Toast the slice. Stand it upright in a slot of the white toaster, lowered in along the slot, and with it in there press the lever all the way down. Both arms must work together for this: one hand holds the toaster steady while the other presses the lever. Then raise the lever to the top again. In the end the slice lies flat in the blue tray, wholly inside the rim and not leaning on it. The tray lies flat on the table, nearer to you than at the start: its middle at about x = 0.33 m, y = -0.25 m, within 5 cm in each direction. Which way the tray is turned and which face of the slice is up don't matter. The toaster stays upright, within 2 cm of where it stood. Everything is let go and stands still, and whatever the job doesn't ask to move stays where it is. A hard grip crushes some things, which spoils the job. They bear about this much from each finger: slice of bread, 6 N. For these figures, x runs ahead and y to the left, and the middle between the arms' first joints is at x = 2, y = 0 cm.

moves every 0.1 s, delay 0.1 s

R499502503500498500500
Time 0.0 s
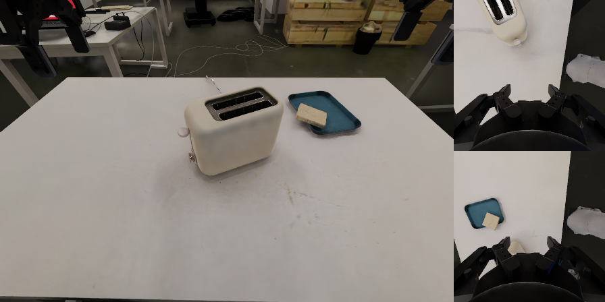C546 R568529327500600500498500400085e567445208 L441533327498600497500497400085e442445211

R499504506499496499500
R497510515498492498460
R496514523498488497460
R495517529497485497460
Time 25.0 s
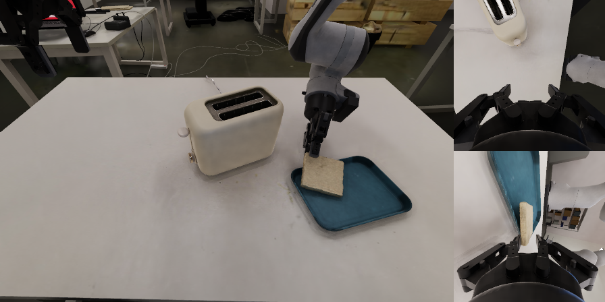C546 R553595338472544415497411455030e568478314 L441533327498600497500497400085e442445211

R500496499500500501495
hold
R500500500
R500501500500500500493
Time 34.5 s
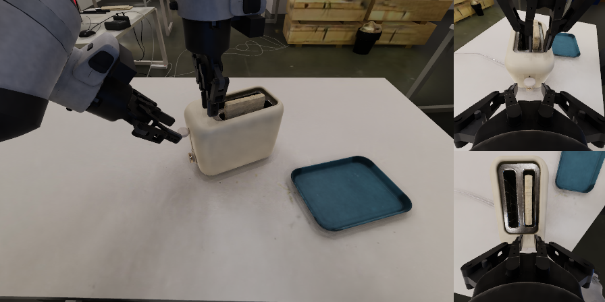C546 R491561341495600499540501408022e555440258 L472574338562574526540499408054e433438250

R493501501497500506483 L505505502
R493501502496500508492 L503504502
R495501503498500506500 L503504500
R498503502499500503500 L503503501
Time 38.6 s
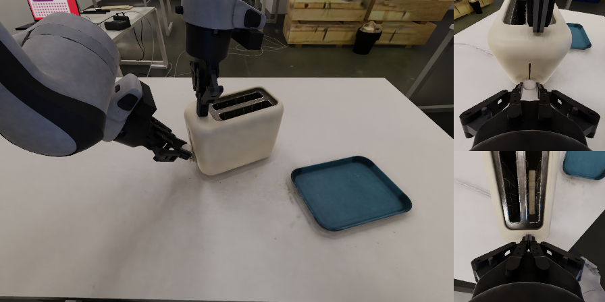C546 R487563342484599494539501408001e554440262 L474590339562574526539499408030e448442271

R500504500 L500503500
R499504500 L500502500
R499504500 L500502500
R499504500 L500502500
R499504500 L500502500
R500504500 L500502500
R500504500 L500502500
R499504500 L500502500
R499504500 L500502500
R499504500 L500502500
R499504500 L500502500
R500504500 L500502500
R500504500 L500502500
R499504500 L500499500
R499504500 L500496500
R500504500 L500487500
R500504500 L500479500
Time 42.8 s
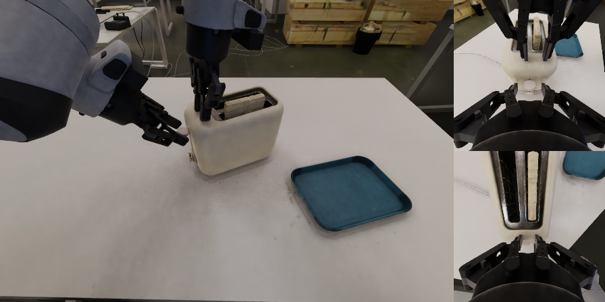C546 R487563341484599494540501408035e554440261 L474576339561574527540500408057e437438255

R504493498 L498498499
R506494499 L496495499
R512497503 L489487496
R517498504 L483481492
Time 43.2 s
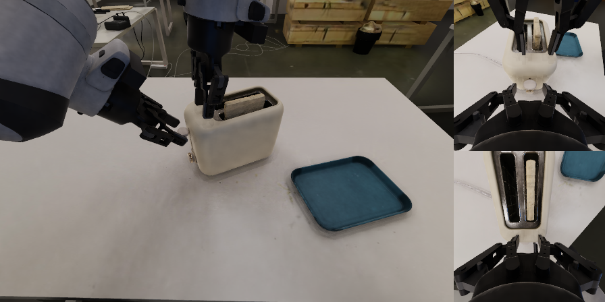C546 R489561341484599494539501408044e555440259 L473575339561574526539500408060e435438252

R522500507501500498500 L480475489
R524500508501500497500 L479475489
R524501508502499495500 L481478490
R523502508502499494500 L484481492
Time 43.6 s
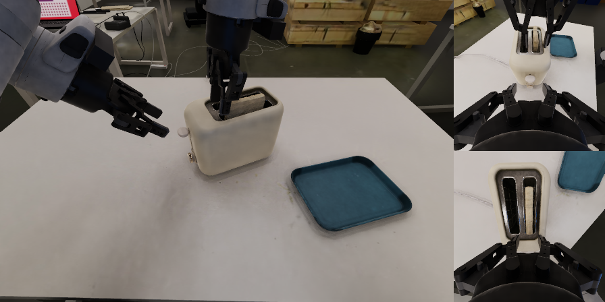C546 R498561344487599495539501408044e557439258 L465566336562574527540500408060e427439237

R518502507502500494500 L489485493
R514501505502500495500 L492489494
R512500505502500496500 L493492495
R512501504501500497500 L494493496
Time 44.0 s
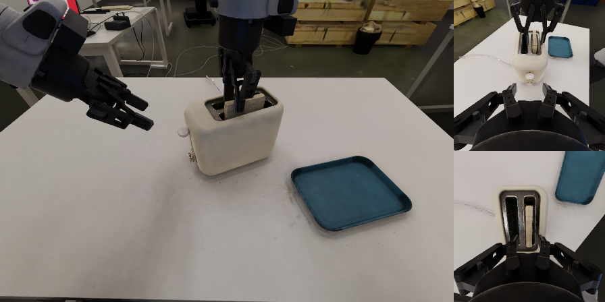C546 R504561347494600498540501408044e557439258 L460560333562574527540500408060e426441226

R510501504501500497500 L495493497
R508501503 L496495497e509501491
R505500502501500498500 L497497497e509500494
R506500503 L497496498
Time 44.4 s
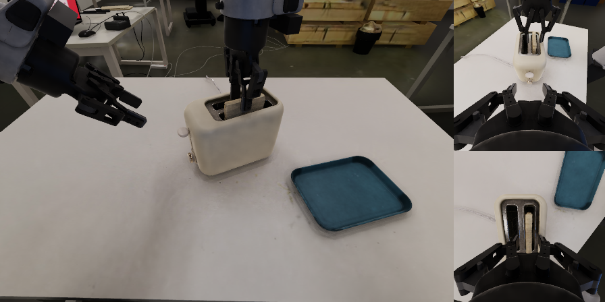C546 R508562348497600500540501408044e558439258 L458558332561574526540500408060e427442222

R508500503501500497500 L498495499
R507501503 L497495498
R504501501 L498497498
hold
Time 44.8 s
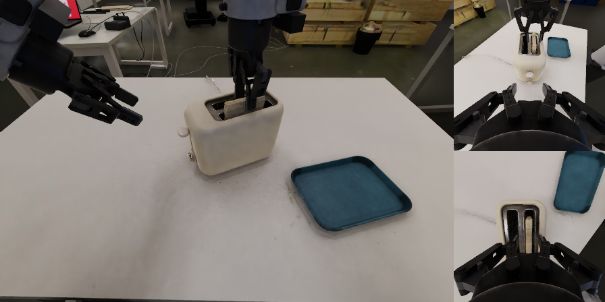C546 R510562349500600501540501408044e558439258 L457556332562574526540500408060e428443220

hold
hold
hold
R500500500500500500470
R500500500500500500470
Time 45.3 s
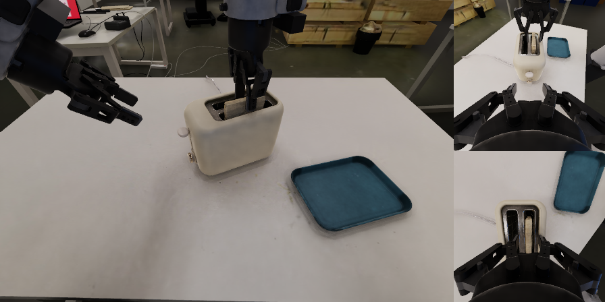C546 R510562349500600501540501408043e558439258 L457556332562574526540500408060e429443219

R500500500500500500473
R500500500500500500483
R500495500500500500492
R500491500
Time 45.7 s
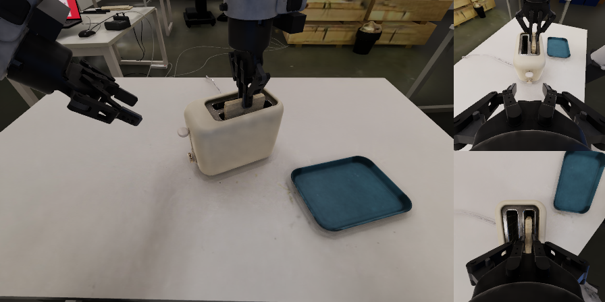C546 R510562349500600501540501408014e558439258 L457556332562574526540500408060e429443219

R500479500
R500471499
R500462499
R500459498
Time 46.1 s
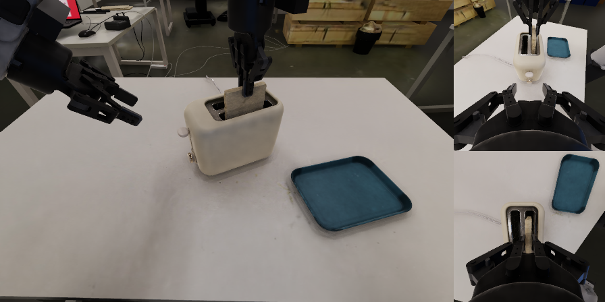C546 R510553350500600501540501408014e559438253 L457556332562574526540500408060e429443219

R505461497498500500500
R509466495497501499500
R520477490493502498500
R527485486490502497500
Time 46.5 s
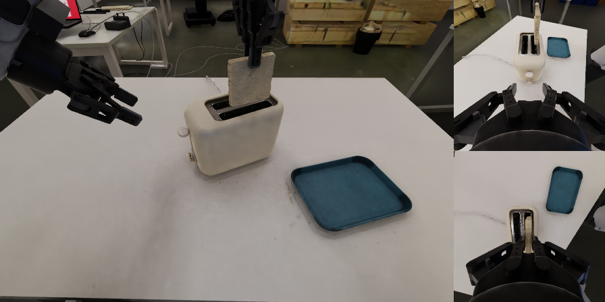C546 R513538348501600498539497408014e561438247 L457556332561574526540500408060e429443219

R519493490493501498500
R519499492494501499500
R524504486491501497500
R529504486490502497500
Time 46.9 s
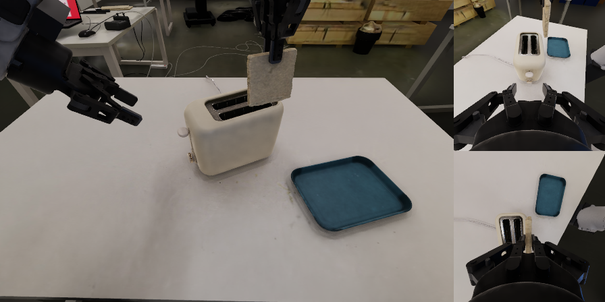C546 R523536343505599486537485408014e562437246 L457556332561574526540500408060e429443219

R527506489491502497500
R525511487491502497500
R524513488492501497500
R523516491493501498500
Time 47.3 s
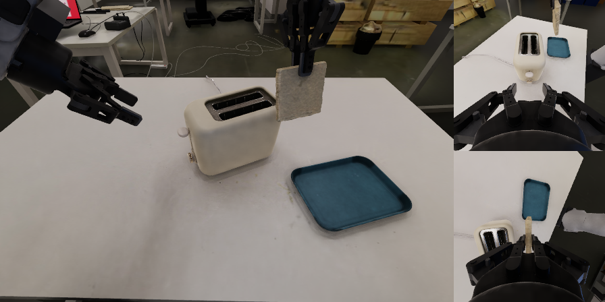C546 R535540338509596472533471410014e563438248 L457556332561574526540500408060e429443219

R522519489492502498500
R523523489492502498500
R522525492493501498500
R519524492494501498500
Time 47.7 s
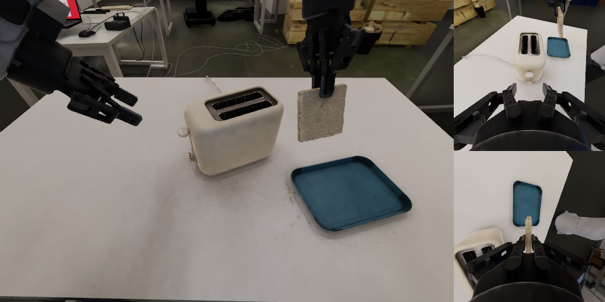C546 R544549333511591461529460413014e563438253 L457556332561574526540500408060e429443219

R519527491494501498500
R514518495496501499500
R513517495496501498500
R515519493495501498500
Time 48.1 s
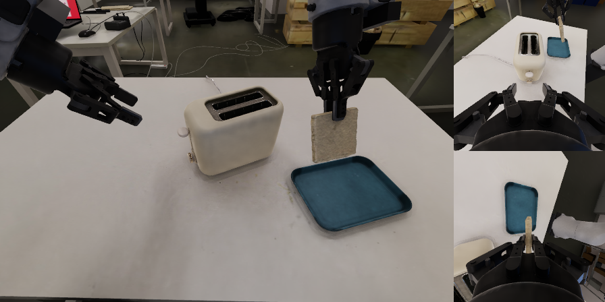C546 R551558330513588454527452416014e563439260 L457556332561574526540500408060e429443219

R521528490493501497500
R514521496496501499500
R512517496496501499500
R515518493495501498500
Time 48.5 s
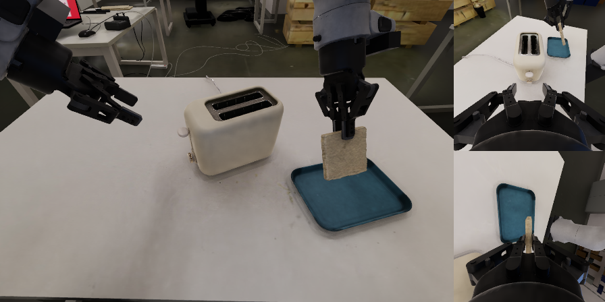C546 R558567327515583447524445420014e563441267 L457556332561574526540500408060e429443219

R521526491493501498500
R514521495496501499500
R508512497497501499500
R508508497497500499500
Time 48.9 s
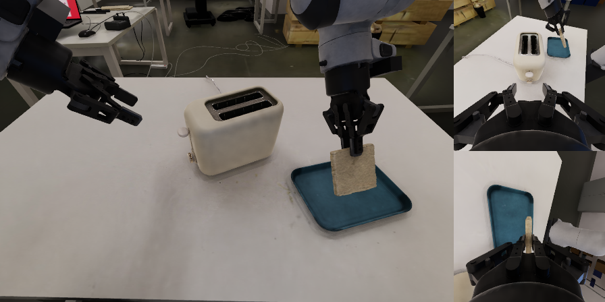C546 R565576324515579440521438424014e564444275 L457556332561574526540500408060e429443219

R510512496496501499500
R509512498
R506507499499500499500
R504504498
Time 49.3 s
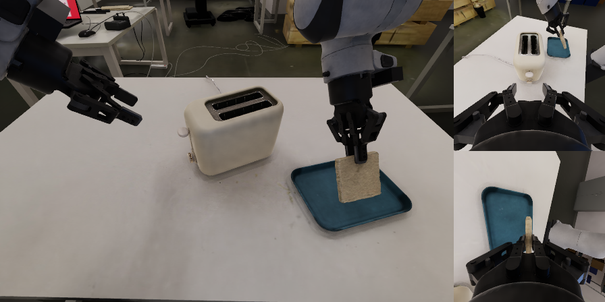C546 R568580322516576437519435427014e565446279 L457556332561574526540500408060e429443219

R502504498499500499500
R502505499
R503505499499501499500
R504506499498501499500
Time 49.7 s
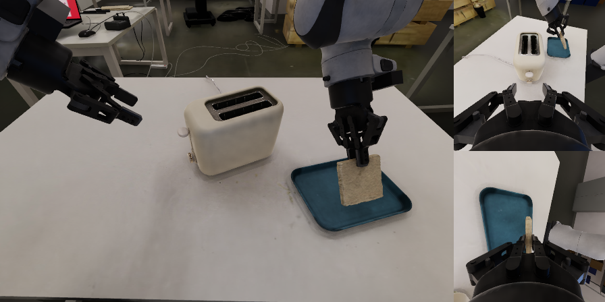C546 R569582321517575436519434428014e565446280 L457556332561574526540500408060e429443219

R504505499
R502502501
R501499501
hold
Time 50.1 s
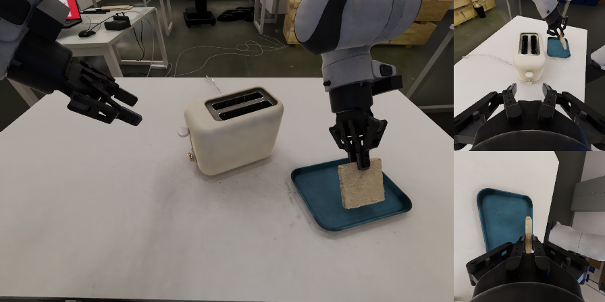C546 R570583321517574434518432429014e565447282 L457556332561574526540500408060e429443219

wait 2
R500501499
R500504499
R500510499
R500515501
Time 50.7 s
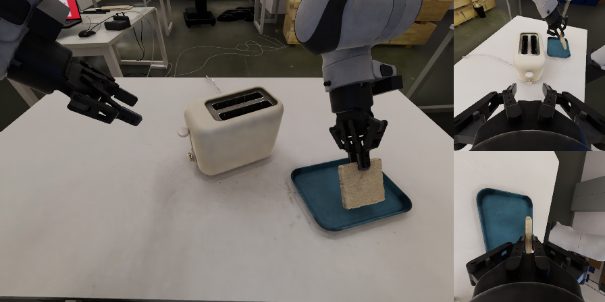C546 R570584321517574434518432429014e565448283 L457556332561574526540500408060e429443219

R500515501
R500512501
R500506502
R500504502
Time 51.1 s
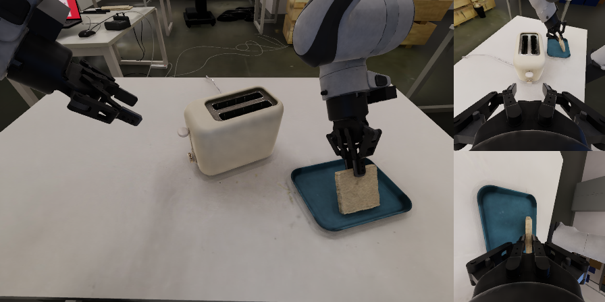C546 R570589321517574434518432429014e565449286 L457556332561574526540500408060e429443219

R500507504500500500520
R499512507500500500520
R498516509500500500517
R498516509500500500508
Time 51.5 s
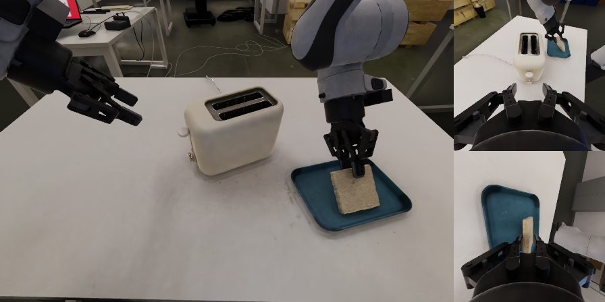C546 R570592322517574434518432429030e565451289 L457556332561574526540500408060e429443219

R497513510
R497512510
R497507507
R498504506
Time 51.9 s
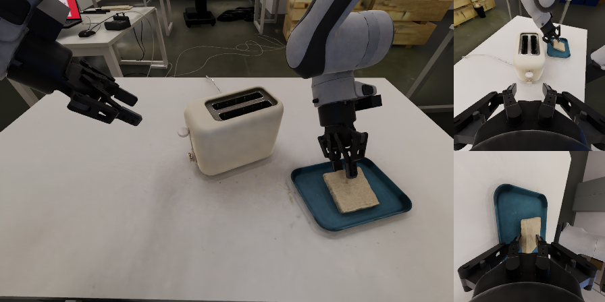C546 R570597326517574434519432429034e564455294 L457556332561574526540500408060e429443219

R497501507
R497501508
R497501506
R497500506
